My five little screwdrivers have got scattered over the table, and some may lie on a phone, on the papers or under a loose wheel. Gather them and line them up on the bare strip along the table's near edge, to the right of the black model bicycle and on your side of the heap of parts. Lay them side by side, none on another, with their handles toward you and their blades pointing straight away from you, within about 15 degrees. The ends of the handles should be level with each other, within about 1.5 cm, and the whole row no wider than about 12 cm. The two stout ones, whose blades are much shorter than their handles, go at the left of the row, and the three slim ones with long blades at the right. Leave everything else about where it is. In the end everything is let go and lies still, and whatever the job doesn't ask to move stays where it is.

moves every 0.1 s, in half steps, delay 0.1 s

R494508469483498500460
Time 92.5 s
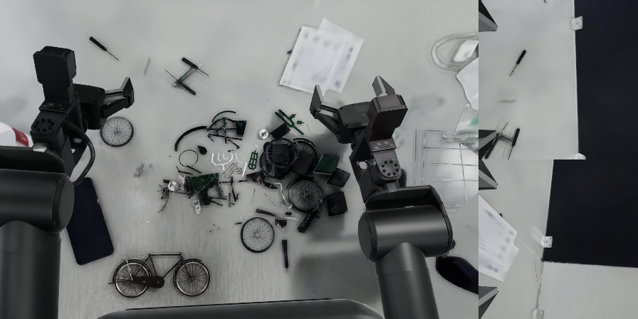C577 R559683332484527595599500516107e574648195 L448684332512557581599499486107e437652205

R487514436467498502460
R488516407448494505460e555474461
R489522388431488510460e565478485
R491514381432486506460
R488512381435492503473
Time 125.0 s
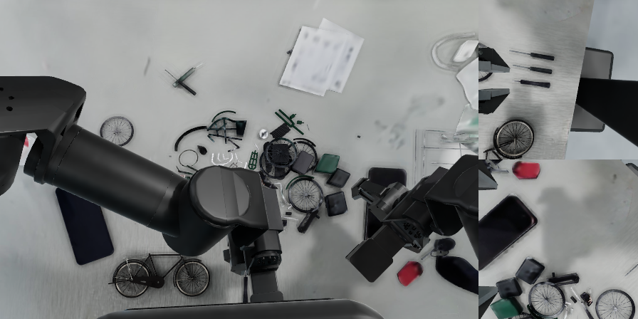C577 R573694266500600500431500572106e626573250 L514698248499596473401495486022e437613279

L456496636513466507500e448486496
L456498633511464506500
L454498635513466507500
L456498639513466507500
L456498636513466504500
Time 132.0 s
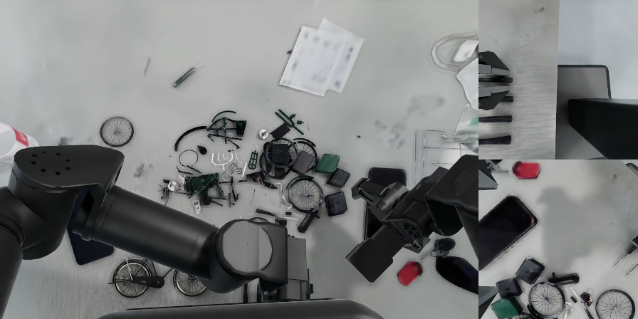C577 R573694266500600500431500572106e626573250 L533711230513596474401513501014e446633265

hold
L501482499
L500464497
L490454527503504497500
L478454554506508497500e462480519
L463454592510514496514e448464530
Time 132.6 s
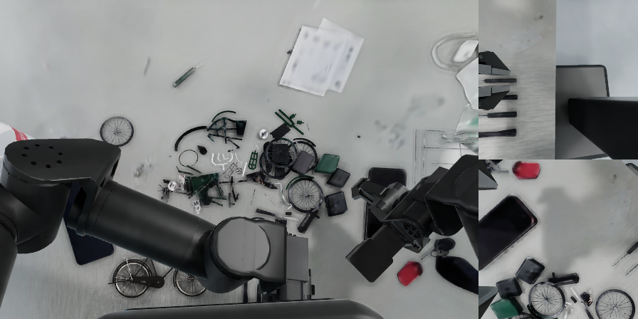C577 R573694266500600500431500572106e626573250 L532704232512596475401514504014e444630267

L456452611513518493514
L447468633517520494510
L446486635518522496500
L442498639518520498500
L442498639517520497500
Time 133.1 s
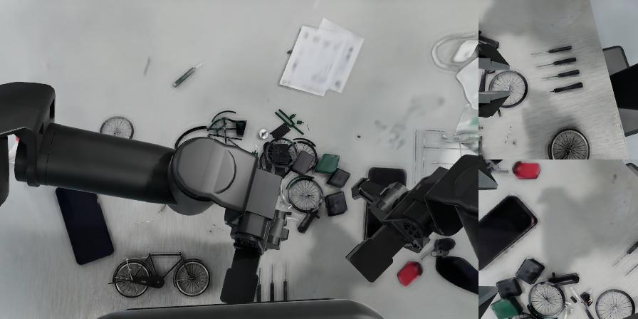C577 R573694266500600500431500572106e626573250 L520697260513598484405517525027e433617276

L442498639518522498500
L440500638517522500500e487458518
L439500633517522500500e496464516
L439498636517520500500
L440494635517520500500
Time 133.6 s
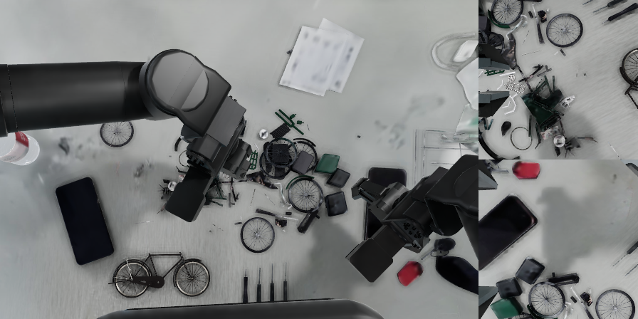C577 R573694266500600500431500572106e626573250 L505697293514599495413514548028e430605281

L442496633517522503500
L440498629516522504500
L442496631517522503500
L443516624516520504500
L444536614514518506500
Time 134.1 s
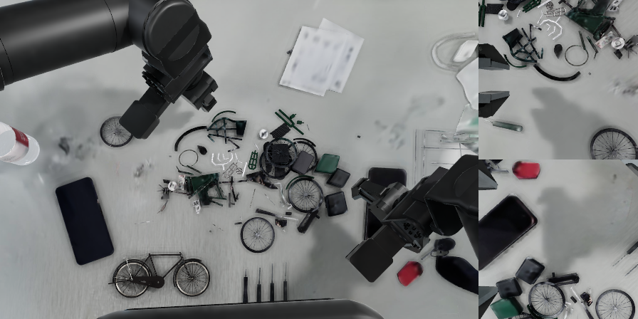C577 R573694266500600500431500572106e626573250 L491698326514599507426506567028e436597286

L458548580510514504500
L469550551506508503500
L485534519
L492512503
hold
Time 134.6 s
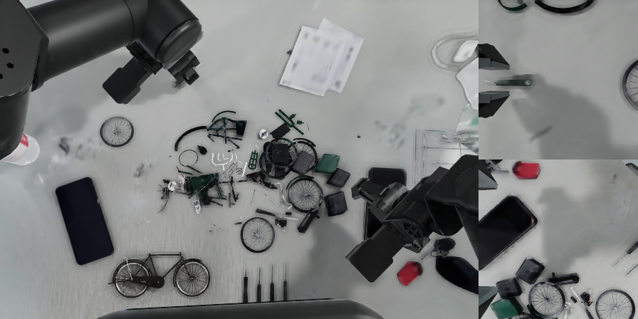C577 R573694266500600500431500572106e626573250 L484707342513598512432500574028e446600286

hold
L497506500
L496512499
L497516497
L497516497500498500500
L497516497
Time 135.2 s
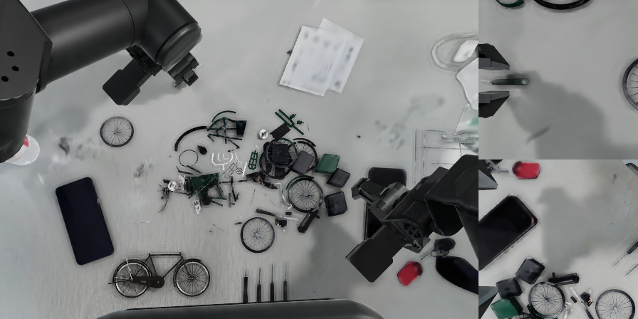C577 R573694266500600500431500572106e626573250 L484708342513598512432500573028e446601285

L497516497
L499514499
L500510500
L500508500
L499508499e500516494
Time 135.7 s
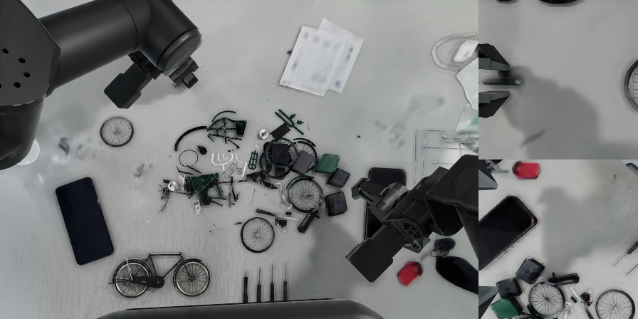C577 R573694266500600500431500572106e626573250 L484711342513598512432500573028e447603285

L499508499e500516494
L503508494
L500508497
L500500500
hold
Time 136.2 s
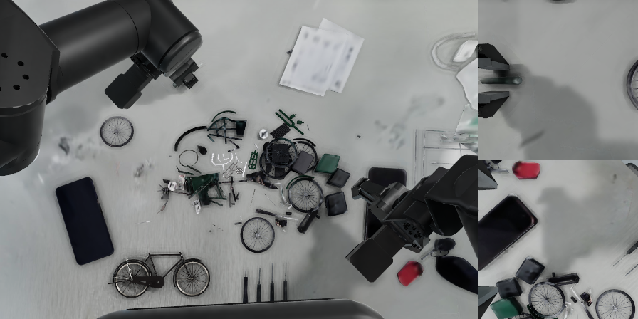C577 R573694266500600500431500572106e626573250 L483712342513598513432500573028e448605284

hold
hold
L500500500500500500472
L500500500500500500472
L497502500500500500483
L497502500500500500492
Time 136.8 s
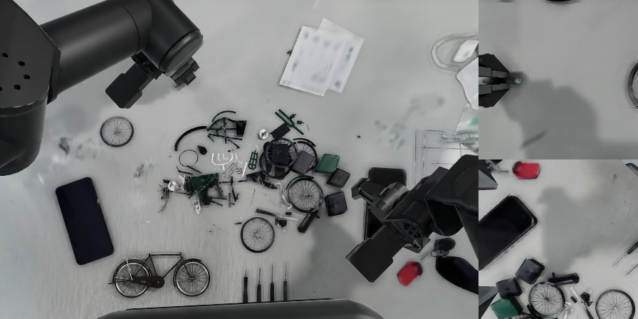C577 R573694266500600500431500572106e626573250 L484712342513598512432500573009e447604284

L497502500500500500492
L497502500500500500492
L497490500
L497478500
L497456503
L499442504
L500460506
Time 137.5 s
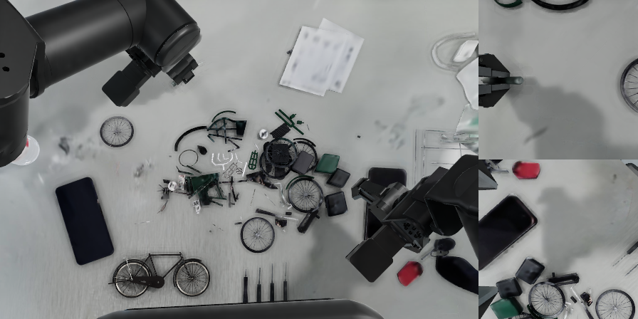C577 R573694266500600500431500572106e626573250 L483707341513598512432500573009e444602285

L501486504
hold
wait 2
L504484476499494501492
L511468452497488500492
L525462415496482499492
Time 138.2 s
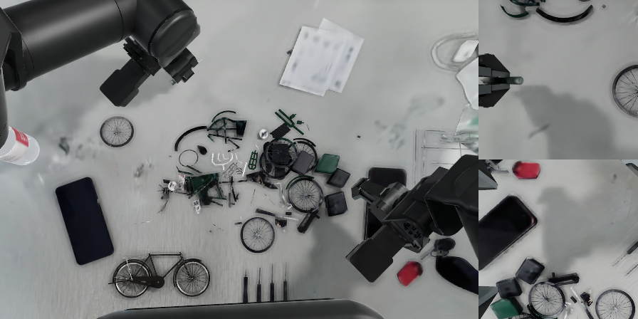C577 R573694266500600500431500572106e626573250 L484702338512599512430500571009e439599285

L530466387493478499492
L537484365490476499492
L536496364492474500492
L536502358490474499492
L533502358490474499492
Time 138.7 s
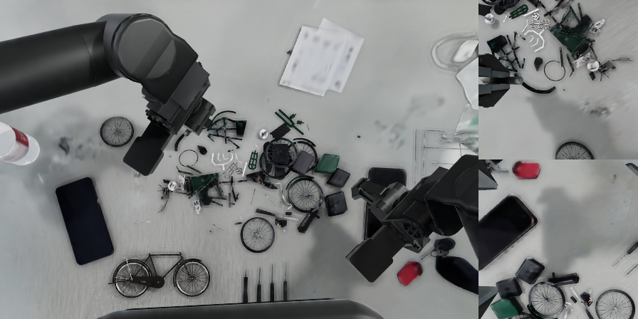C577 R573694266500600500431500572106e626573250 L491696309507599510415501553009e424606279

L533502358492474500492
L534502357492474500492e476568445
L536502353492474500492e485574441
L536502353492474500492
L536502353492474500492
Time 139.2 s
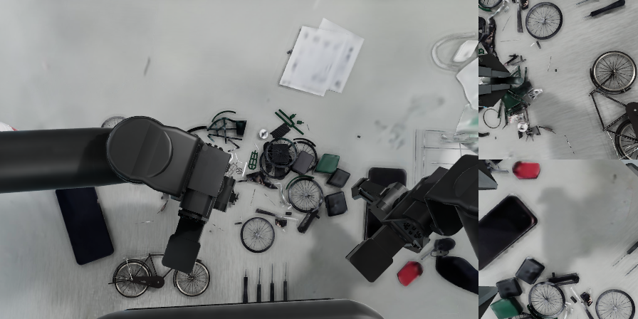C577 R573694266500600500431500572106e626573250 L499696274504600506404502529009e417621267

L534502351490474501492
L534522354490476501492
L534540360493476501492
L523552388492482503492
L516554415493490501492
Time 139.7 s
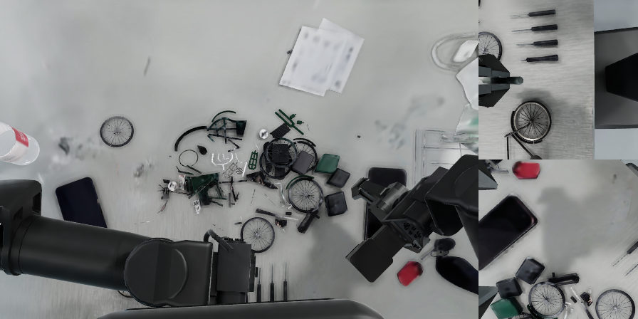C577 R573694266500600500431500572106e626573250 L507702242501600502400501506009e422637252

L505542463499494501492e515514487
L501528482e510502504
L499522501
L499522501
L499516499
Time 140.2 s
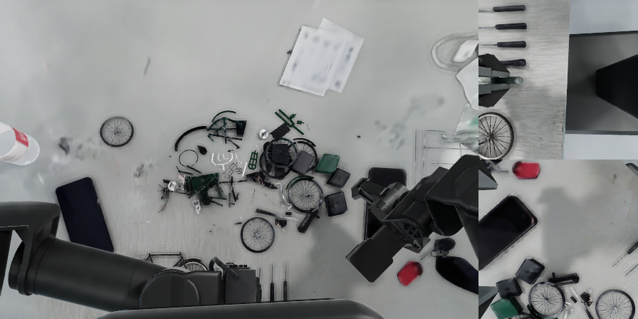C577 R573694266500600500431500572106e626573250 L509711235500600500400500502009e425641248

L500510497
L499506496
L499506496
L497504497
L497504497
L499504496
L499504496
L497504497
L497504497
L497504497
L497504497
L497504497
L497502497499500501514
L497502497499500501508
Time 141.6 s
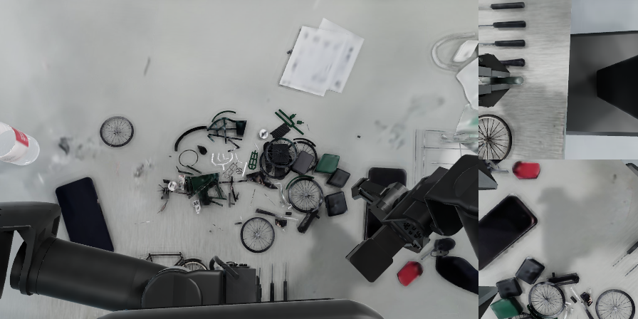C577 R573694266500600500431500572106e626573250 L509712235500600500400500502010e425641248

L499502499500500500505
hold
hold
hold
L500482500
L500464500
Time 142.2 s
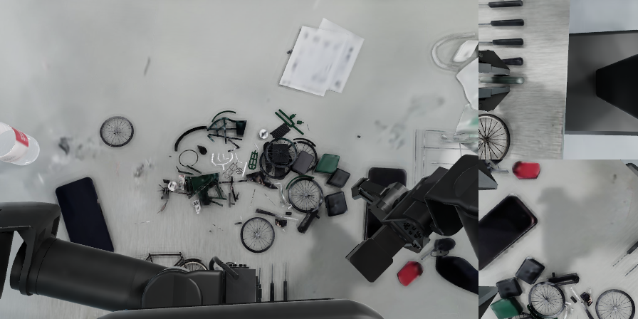C577 R573694266500600500431500572106e626573250 L508711234500600500400500502016e423640248

L485454516500492500500
L464454534501484499500
L435448551501476499500
L417442561500470500500e412448506
L406456573501464499540e404438498
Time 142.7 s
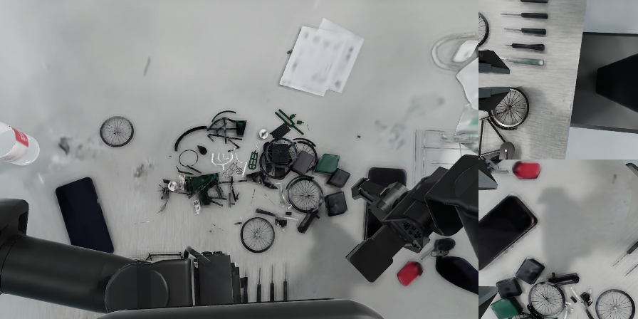C577 R573694266500600500431500572106e626573250 L498701240499600499401499490016e414635247

L402472577504462499540
L393482577501462501540
L396486577501462501540
L395486581503460500540
L395486579503460500536
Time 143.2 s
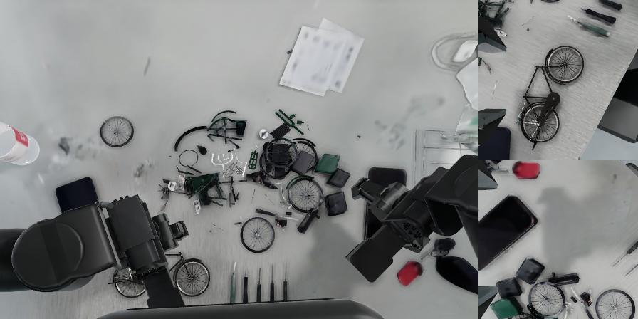C577 R573694266500600500431500572106e626573250 L472696258500600498409499458078e392619243

L396486580504462501521
L397490579504464501509
L418492563501472501500
L440494547501480501500
L473494527503490500500
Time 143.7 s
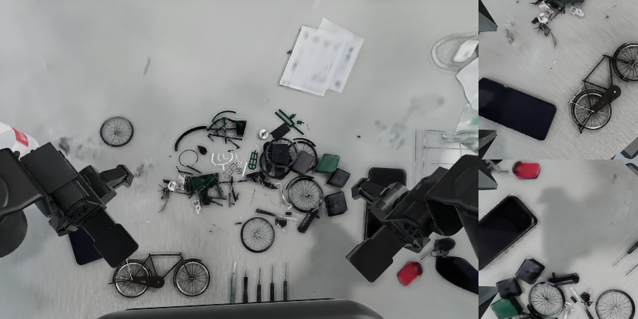C577 R573694266500600500431500572106e626573250 L447694274500600499427499432107e381604235

L490496513
L500496506
L500496506
L501496504
L501496504
L501496504
L501496504
L501496504
L501496504
L501498504
hold
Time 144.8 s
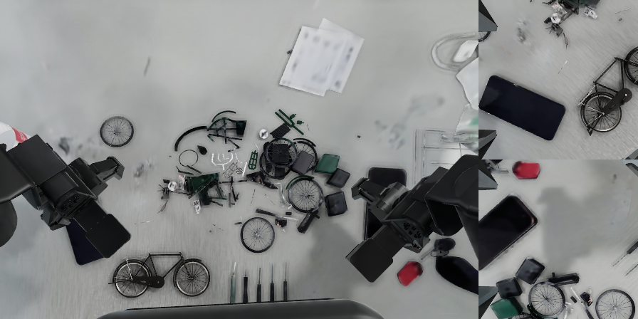C577 R573694266500600500431500572106e626573250 L446694276500600500428500431107e380603235

hold
hold
hold
hold
hold
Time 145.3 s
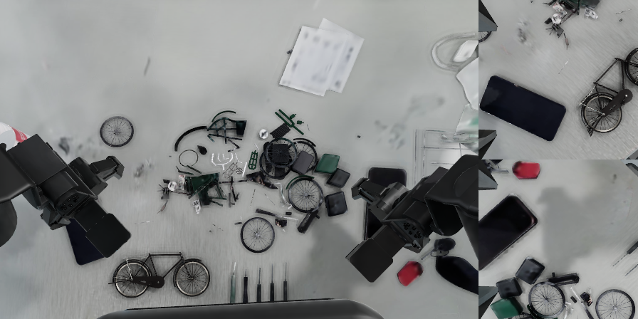C577 R573694266500600500431500572106e626573250 L446693276500600500428500431107e380603235

hold
hold
hold
hold
hold
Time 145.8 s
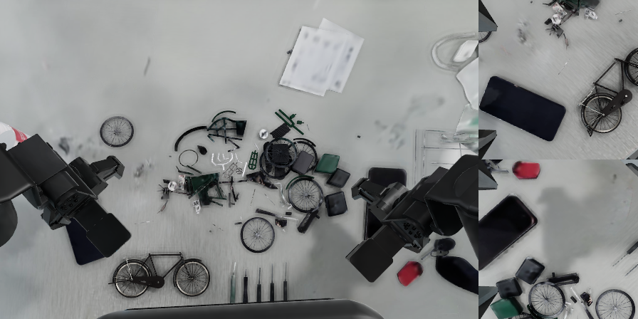C577 R573694266500600500431500572106e626573250 L446693276500600500428500431107e380603235

hold
hold
hold
hold
hold
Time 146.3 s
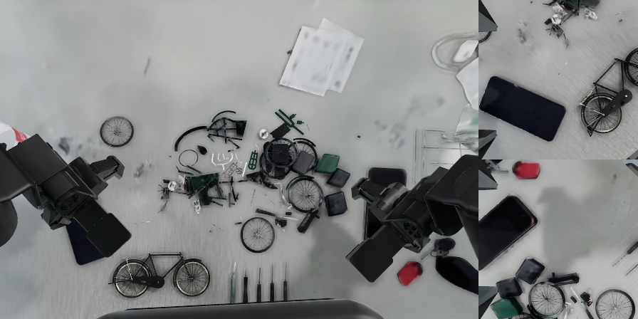C577 R573694266500600500431500572106e626573250 L446693276500600500428500431107e380603235

done
